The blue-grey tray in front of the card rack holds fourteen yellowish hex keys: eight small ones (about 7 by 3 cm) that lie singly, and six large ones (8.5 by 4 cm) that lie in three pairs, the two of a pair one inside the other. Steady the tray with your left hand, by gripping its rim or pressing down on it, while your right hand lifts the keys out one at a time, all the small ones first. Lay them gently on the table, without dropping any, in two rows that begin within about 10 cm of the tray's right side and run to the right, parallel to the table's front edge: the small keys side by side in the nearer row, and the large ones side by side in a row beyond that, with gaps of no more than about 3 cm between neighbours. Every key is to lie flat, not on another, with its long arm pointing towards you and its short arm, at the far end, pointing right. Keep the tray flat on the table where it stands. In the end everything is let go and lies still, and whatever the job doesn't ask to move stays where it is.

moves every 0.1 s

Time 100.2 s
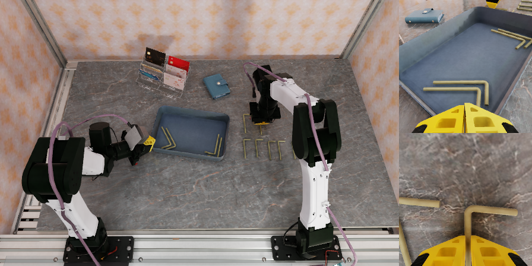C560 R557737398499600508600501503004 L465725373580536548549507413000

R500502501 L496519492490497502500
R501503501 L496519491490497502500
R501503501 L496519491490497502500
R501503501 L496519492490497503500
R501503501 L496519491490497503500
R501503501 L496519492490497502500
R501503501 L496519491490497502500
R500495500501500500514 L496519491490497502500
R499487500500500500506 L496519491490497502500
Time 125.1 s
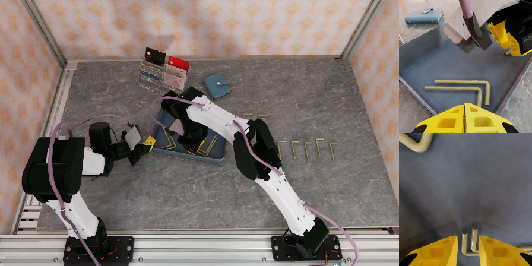C560 R499734369510599492552501585018 L465725373580536548549507413000

R499515503 L496519491490497502500
R501516502500502500500 L496519492490497502500
R503518501499501499500 L496519492490497503500
R503515501 L496519492490497503500
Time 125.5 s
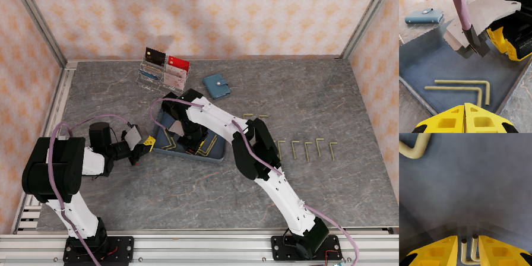C560 R499736369510599493552501585018 L465725373580536548549507413000

R504513501 L496519492490497503500
R503510501 L496519491490497502500
R503509501 L496519491490497502500
R503508501 L496519491490497502500
R503508501 L496519492490497502500
R503508501 L496519492490497502500
R503508501 L496519492490497503500
R503508501 L496519492490497503500
R503508501 L496519492490497503500
R503508501 L496519492490497502500
R503508500 L496519491490497502500
R502508499 L496519491490497502500
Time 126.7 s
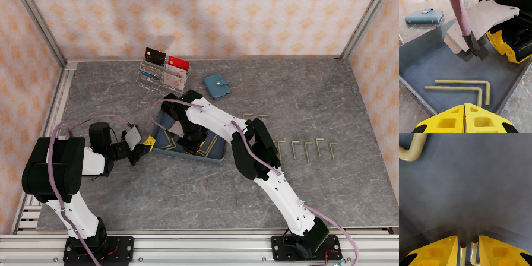C560 R499737369511599492552501585018 L465725373580536548549507413000

R500496499 L496519492490497502500
R499483499500500500500 L496519492490497503500
R501477499 L496519492490497503500
R503470499 L496519492490497503500
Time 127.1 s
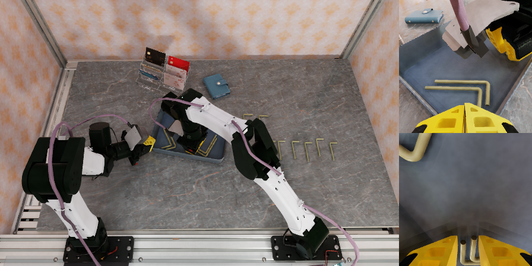C560 R499735369510599493552501585018 L465725373580536548549507413000

R504476501 L496519491490497502500
R505482503501501501500 L496519491490497502500
R504492504 L496519491490497502500
R504500502 L496519492490497502500
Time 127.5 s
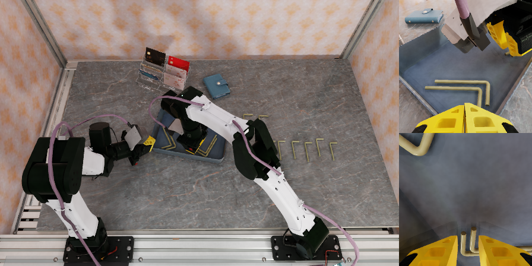C560 R499734369511599492552501585018 L465725373580536548549507413000

R504502502 L496519492490497503500
R502500504502501502500 L496519492490497503500
R499496505503501503500 L496519492490497503500
R499496505503501503500 L496519491490497502500
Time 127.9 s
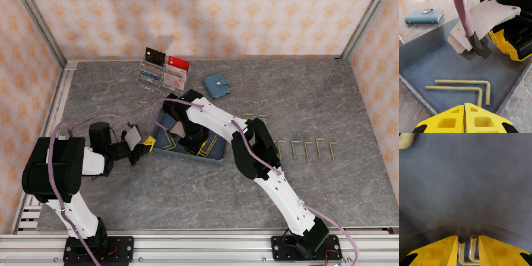C560 R500737368512599491553501585018 L465725373580536548549507413000

R498498505503501503500 L496519491490497502500
R498500505502501502500 L496519491490497502500
R499502504 L496519492490497502500
R500504503 L496519492490497502500
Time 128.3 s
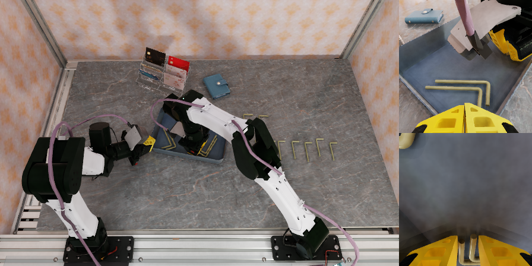C560 R500737368512599491553501585018 L465725373580536548549507413000

R500504503 L496519492490497503500
R500504503 L496519492490497503500
R500504503 L496519492490497503500
R500503503 L496519492490497502500
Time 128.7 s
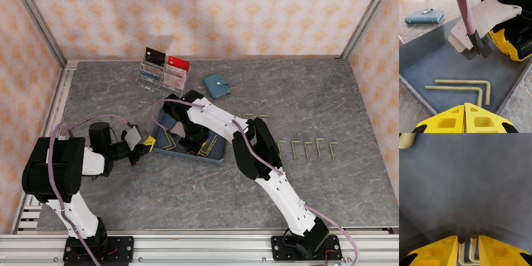C560 R500737368511599492553501585018 L465725373580536548549507413000

R500504503 L496519491490497502500
R500504503 L496519492490497502500
R500503503 L496519492490497502500
R500503503 L496519492490497503500
R499493501500500500500 L496519492490497503500
R499484499 L496519492490497502500
R500476498 L496519492490497502500
R503470498499500499500 L496519492490497502500
R503475501500501500500 L496519492490497503500
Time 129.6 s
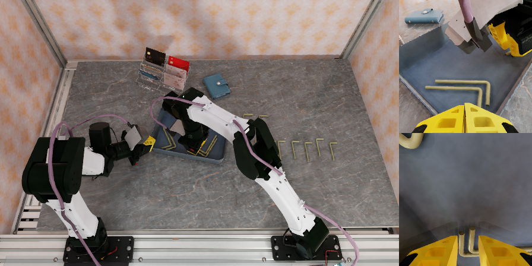C560 R500734369511599492553501585018 L465725373580536548549507413000

R503483505501501501500 L496519492490497503500
R503496503 L496519492490497503500
R503502502 L496519491490497502500
R503506502 L496519491490497502500
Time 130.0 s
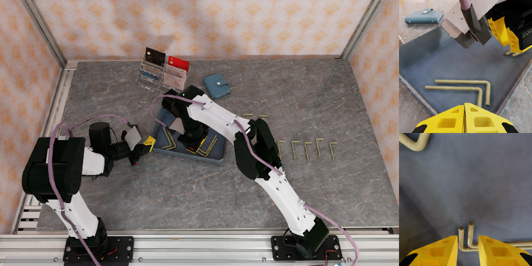C560 R500733369511599492553501585018 L465725373580536548549507413000

R503508501 L496519491490497502500
R502507503 L496519492490497502500
R501505504 L496519492490497502500
R500502505501501501500 L496519492490497503500
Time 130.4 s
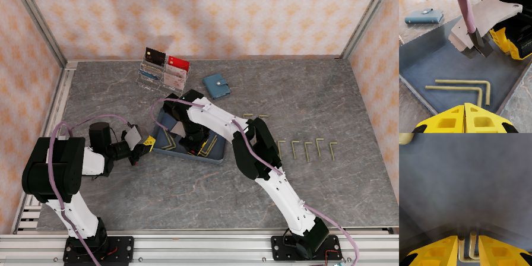C560 R501737368512599491553501585018 L465725372580536548549507413000

R500501505 L496519492490497503500
R500500504 L496519492490497503500
R500501504500501500500 L496519492490497502500
R500501504 L496519492490497502500
R500501504 L496519491490497502500
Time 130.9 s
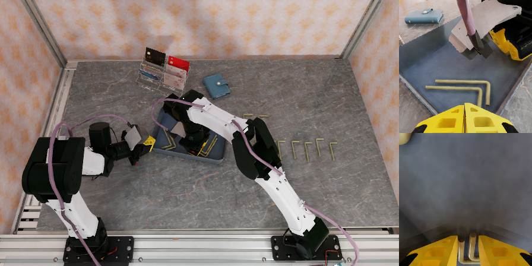C560 R501737368512599491553501585018 L465725372580536548549507413000

R500501504 L496519492490497502500
R500501504 L496519492490497502500
R500501504 L496519492490497503500
R500501503 L496519492490497503500
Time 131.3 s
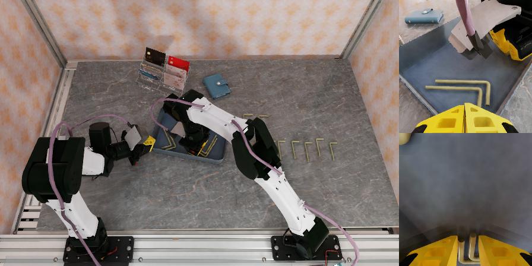C560 R501737368513599490553501585018 L465725372580536548549507413000

R500501503 L496519492490497503500
R500501504 L496519492490497502500
R500501504 L496519491490497502500
R500501504 L496519491490497502500
R500501503 L496519492490497502500
R500501503 L496519492490497503500
R500501503 L496519492490497503500
R500501503 L496519492490497503500
R500501503 L496519492490497502500
R499492501 L496519491490497502500
R499484499500500500500 L496519492490497502500
R500476497499499499500 L496519492490497502500
R503470494 L496519492490497503500
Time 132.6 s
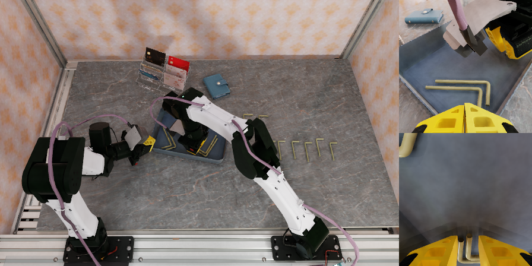C560 R500735370511599492553501585018 L465725372580536548549507413000

R504475496 L496519492490497503500
R504484498499499499500 L496519492490497503500
R503496499 L496519492490497502500
R504504498 L496519491490497502500
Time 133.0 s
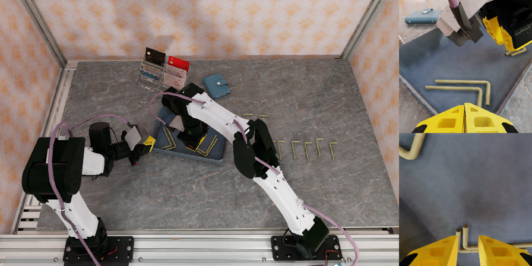C560 R499732371511599492554501584018 L465725372580536548549507413000

R504507497 L496519492490497502500
R503507496 L496519492490497502500
R502505496 L496519492490497503500
R500502497 L496519492490497503500
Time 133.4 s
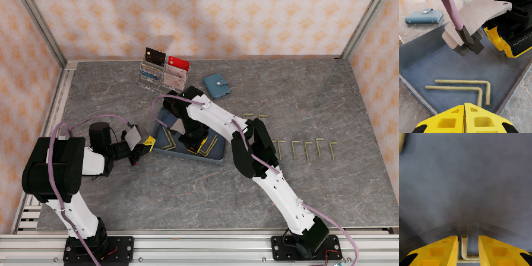C560 R501736371513599490554502584018 L465725372580536548549507413000

R500501497 L496519492490497503500
R500503497 L496519492490497502500
R500504497500499500500 L496519491490497502500
R501505496 L496519491490497502500
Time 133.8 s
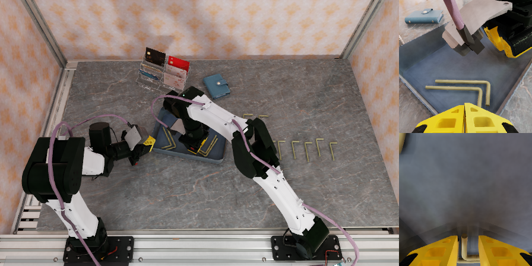C560 R501736371512599491554501584018 L465725372580536548549507413000

R501505496 L496519492490497502500
R501505496 L496519492490497503500
R501505496 L496519492490497503500
R501505496 L496519492490497503500
R501505496 L496519491490497502500
R501505496 L496519491490497502500
R501505496 L496519492490497502500
R501505496 L496519492490497502500
R500494498 L496519492490497503500
R499484499 L496519492490497503500
R500477497 L496519492490497502500
R503471494497499498500 L496519491490497502500
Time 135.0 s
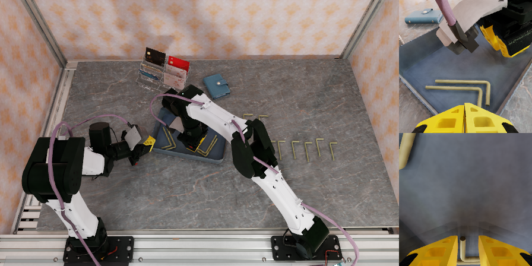C560 R499734372511599492554501584018 L465725372580536548549507413000

R502476495498499498500 L496519492490497502500
R497485500499499499500 L496519492490497503500
R499499498499499499500 L496519492490497503500
R500508497 L496519492490497503500
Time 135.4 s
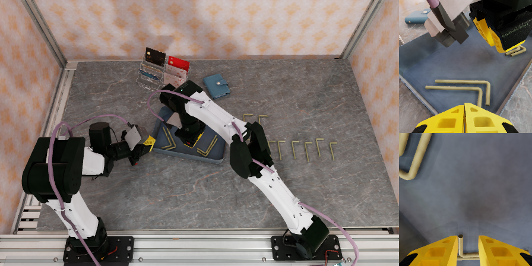C560 R497733374510599493554501584018 L465725372580536548549507413000

R502507495 L496519492490497502500
R501506496 L496519491490497502500
R501505496 L496519491490497502500
R501503496 L496519492490497502500
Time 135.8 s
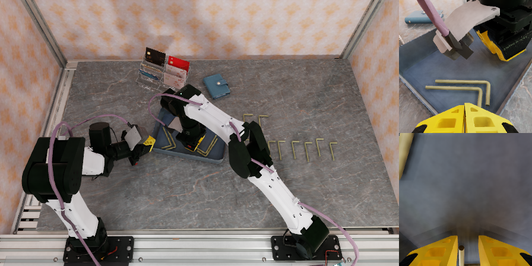C560 R498737373512599491554501584018 L465725372580536548549507413000

R499498498501499501500 L496519492490497502500
R499500498 L496519492490497503500
R500501497499499500500 L496519492490497503500
R501503496 L496519492490497503500
R501503497 L496519492490497502500
R500502497 L496519492490497502500
R500502497 L496519491490497502500
R500502497 L496519492490497502500
R500502497 L496519492490497503500
R500502497 L496519492490497503500
R500502497 L496519492490497503500
R500502497 L496519492490497502500
R500496496 L496519492490497502500
R500490497 L496519491490497502500
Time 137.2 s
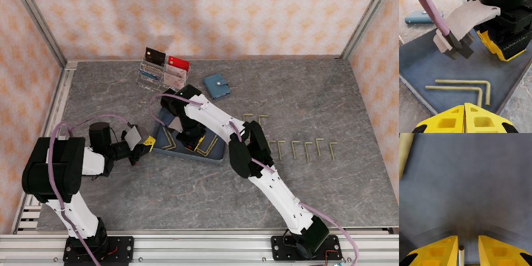C560 R498737373512599491554501584018 L465725372580536548549507413000

R502488495499499499500 L496519492490497502500
R503486494498499498500 L496519492490497503500
R507486490497499497500 L496519492490497503500
R508486488496499497500 L496519492490497503500
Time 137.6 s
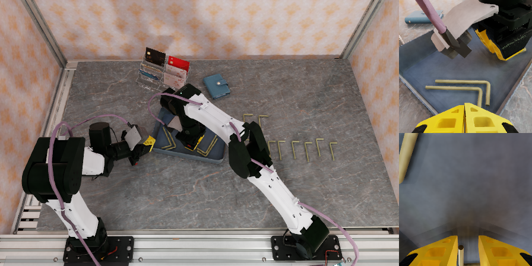C560 R498736373512599491554501584018 L465725372580536548549507413000

R511488486496499496500 L496519492490497502500
R511487485496499496500 L496519491490497502500
R512486485496499496500 L496519491490497502500
R512485485496499496500 L496519492490497502500
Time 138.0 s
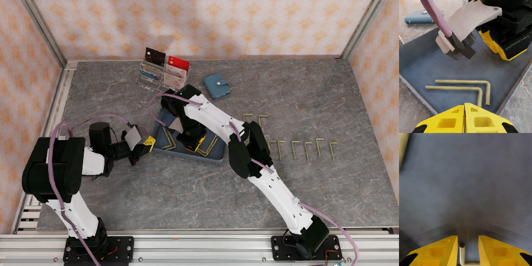C560 R499737372514598489554502584018 L465725372580536548549507413000

R512485485496499496500 L496519492490497502500
R511485486497499497500 L496519492490497503500
R510487487497499497500 L496519492490497503500
R508490488497499498500 L496519492490497503500
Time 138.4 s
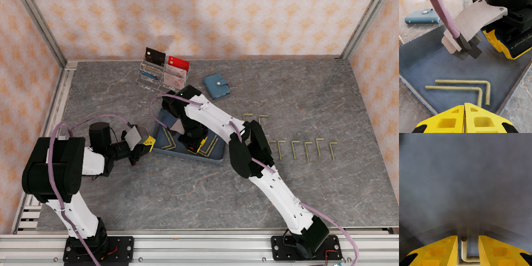C560 R501737371515598487554502584018 L465725372580536548549507413000

R506492491 L496519492490497502500
R506495491 L496519491490497502500
R506495491 L496519492490497502500
R506494491 L496519492490497503500
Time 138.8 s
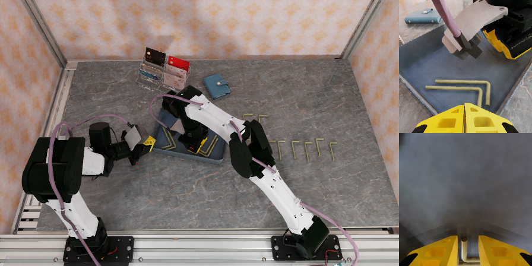C560 R501737371515598488554502584018 L465725372580536548549507413000

R506494491498499498500 L496519492490497503500
R506494491498499498500 L496519492490497502500
R506494491498499498500 L496519491490497502500
R506494491497499498500 L496519491490497502500
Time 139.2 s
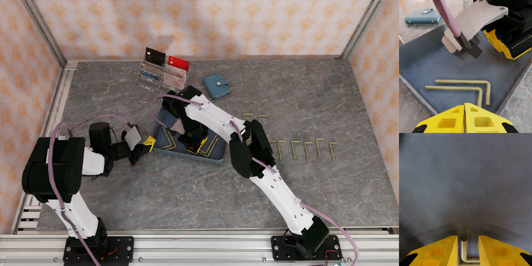C560 R501737371515598488554502584018 L465725372580536548549507413000

R506494491497499498500 L496519492490497503500
R506494491498499498500 L496519492490497503500
R506494491497499498482 L496519492490497502500
R506494491497499498482 L496519492490497502500
R504494490497499498494 L496519491490497502500
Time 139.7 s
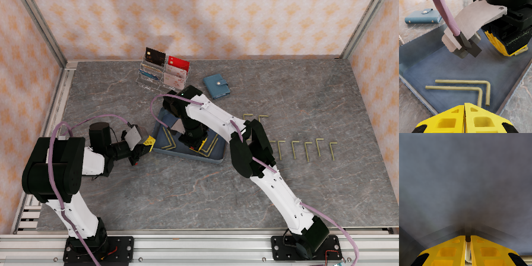C560 R501737371515598488554502584004 L465725372580536548549507413000

R504494489497499498500 L496519492490497503500
R504494489497499498500 L496519492490497503500
R504494489497499498500 L496519492490497503500
R504495489497499498496 L496519491490497502500
R504495489497499498496 L496519492490497502500
R505495490497499498496 L496519491490497502500
R505495490497499498496 L496519492490497502500
R505495490497499498496 L496519492490497503500
R505495490497499498496 L496519492490497503500
R505495491497499498496 L496519492490497503500
R505495490497499498496 L496519492490497502500
R505495490497499498496 L496519491490497502500
R505495490497499498496 L496519491490497502500
R502485495500500501496 L496519492490497502500
R499474500503500503496 L496519492490497503500
R502444500508505507496 L496519492490497503500
R504414500512509511496 L496519492490497503500
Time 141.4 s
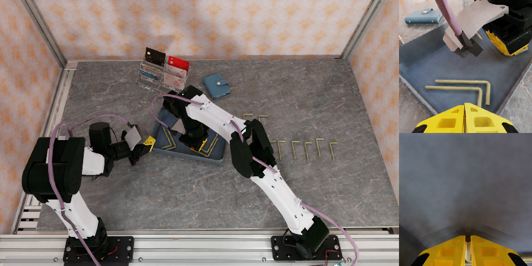C560 R502735370515598488555501584004 L465725372580536548549507413000

R512407505514520511496 L496519492490497502500
R518410511514529511496 L496519491490497502500
R535438513508543506496 L496519492490497502500
R547466512501553502496 L496519492490497502500
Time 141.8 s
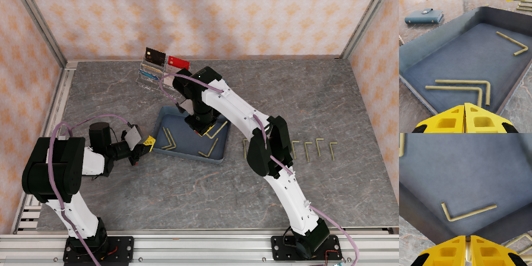C560 R508716376505600498577498564004 L465725372580536548549507413000

R557481513496563500496 L496519492490497503500
R561480514496569501496 L496519492490497503500
R563474517498574502496 L496519492490497502500
R564471518498576503496 L496519491490497502500
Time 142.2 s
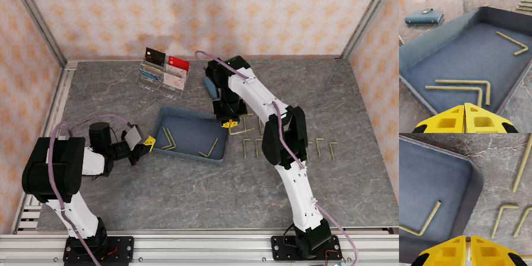C560 R529719384504599488600496501004 L465725372580536548549507413000

R563468519500577504496 L496519492490497502500
R562468520500577505496 L496519492490497503500
R561469520500577505496 L496519492490497503500
R560470523501576506496 L496519492490497503500
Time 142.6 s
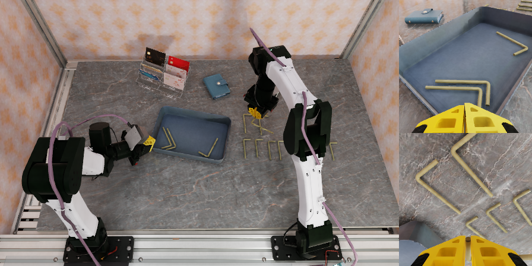C560 R553718393493599486572495430004 L465725372580536548549507413000

R556472527504570506496 L496519492490497502500
R551473532507565506496 L496519491490497502500
R541485533511553505496 L496519491490497502500
R533499533512544505496 L496519492490497502500
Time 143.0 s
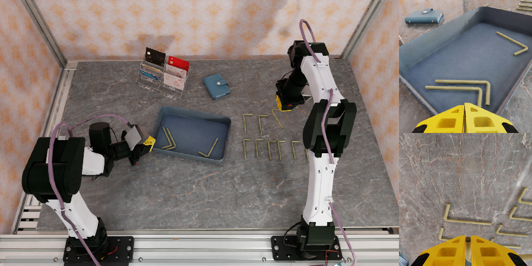C560 R574718401484599494516497401004 L465725372580536548549507413000

R522513524510531504496 L496519492490497503500
R513516518509522503496 L496519492490497503500
R505512515509513502496 L496519492490497503500
R501507513509508501496 L496519492490497502500
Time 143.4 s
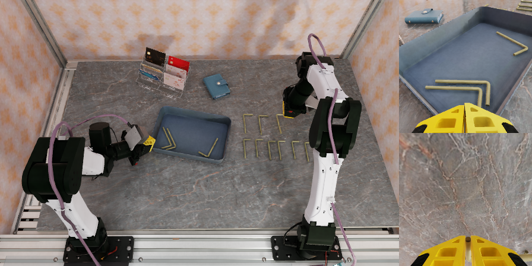C560 R580731402483598497494496400004 L465725372580536548549507413000

R498503511508504501496 L496519491490497502500
R498501509507503501496 L496519491490497502500
R498498507506502501496 L496519492490497502500
R498497506506502501496 L496519492490497502500
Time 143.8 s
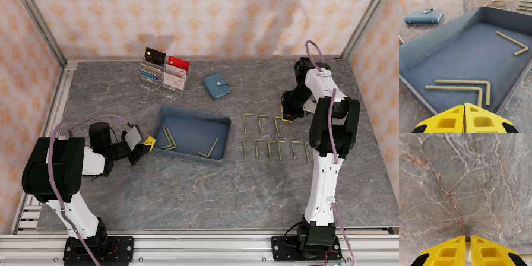C560 R580736403483598499492498400004 L465725372580536548549507413000

R498497506505501501496 L496519492490497503500
R498497506505501501496 L496519492490497503500
R499498505504500501496 L496519492490497503500
R499502503503500500496 L496519492490497502500
